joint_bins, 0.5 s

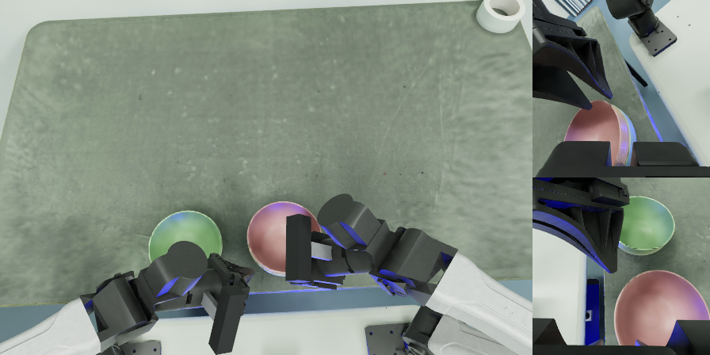R joints 49 59 47 -40 -21 -29, 136 -83 139, 11 67 -73, 99 -10 5, 35. L joints -60 58 35 -14 19 56, 135 18 133, 9 -82 -56, -78 30 -56, 0. Camera -2 -14 862, 40 -2 -92, -7 -100 -1

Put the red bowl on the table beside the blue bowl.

128 128 128 128 128 128 122 128 128 129 127 127 127 0
